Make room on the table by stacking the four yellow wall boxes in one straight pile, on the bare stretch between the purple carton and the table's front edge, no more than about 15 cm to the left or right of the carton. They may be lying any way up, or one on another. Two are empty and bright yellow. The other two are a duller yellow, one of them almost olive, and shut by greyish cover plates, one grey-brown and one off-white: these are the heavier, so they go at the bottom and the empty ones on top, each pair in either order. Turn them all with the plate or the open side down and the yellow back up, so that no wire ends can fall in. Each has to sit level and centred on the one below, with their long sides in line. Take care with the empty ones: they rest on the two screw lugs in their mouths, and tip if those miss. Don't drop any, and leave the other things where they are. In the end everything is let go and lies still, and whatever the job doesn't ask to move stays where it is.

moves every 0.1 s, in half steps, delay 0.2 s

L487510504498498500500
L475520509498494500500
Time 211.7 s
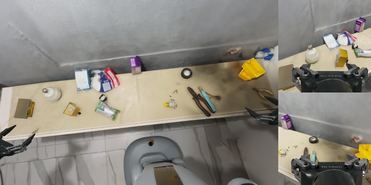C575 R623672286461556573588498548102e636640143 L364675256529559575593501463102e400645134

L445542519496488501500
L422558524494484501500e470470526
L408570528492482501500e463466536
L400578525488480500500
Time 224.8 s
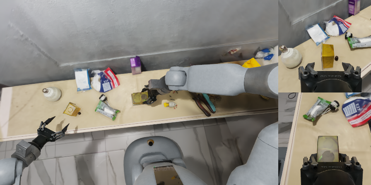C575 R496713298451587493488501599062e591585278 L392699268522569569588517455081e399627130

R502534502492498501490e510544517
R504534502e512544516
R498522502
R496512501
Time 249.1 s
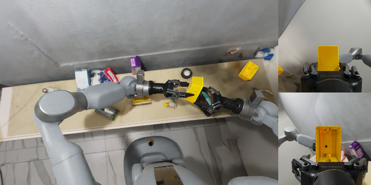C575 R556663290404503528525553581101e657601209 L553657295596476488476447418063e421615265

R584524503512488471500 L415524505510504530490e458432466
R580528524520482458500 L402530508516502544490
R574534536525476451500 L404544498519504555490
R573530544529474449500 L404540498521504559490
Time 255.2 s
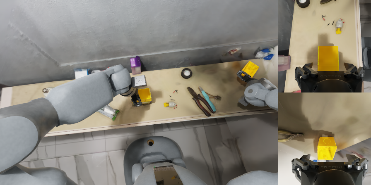C575 R651709331542571556421499561101e634579246 L496696299526596506514503401092e431562243

R534548531498508498500 L525442493500504472500
R529542526e512546520 L537460491502506456500
R518528516500500500460e513534506 L539478479497508447500
R513518506500502500460 L544486473496510441500
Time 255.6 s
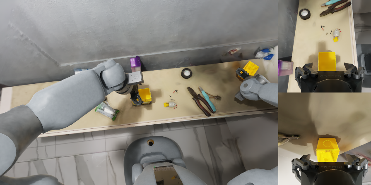C575 R656718338545571554423500564101e634586252 L501685298544590506511501401092e422564238

R504508502500500500460 L543488477498510439500e405598500
R500504500500500500460 L543486479498510441500e421604506
R500502498498500500460 L545484482497508443500
R500504498498500500460 L542484485499508445500
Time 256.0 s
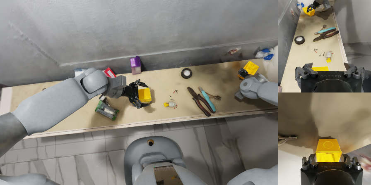C575 R658719339545570555424499565066e636589253 L511681292581559498501496400092e404582238

R500502498498500500460 L530490490499506460500
R501502496e509506493 L517494496499502474500
R501502496e509506493 L508492501500502488500
R498502498
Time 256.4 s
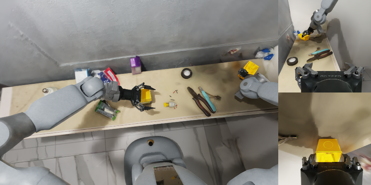C575 R658719339546571554424500564066e636590253 L517679289593536494496495400092e399594240

R500502498 L501496506
hold
hold
hold
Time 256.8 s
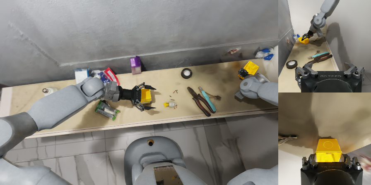C575 R658720339546571554424500565066e636590252 L517679290593535494496495400092e399595241

hold
R500488498
R500474498
R496442499502502502490
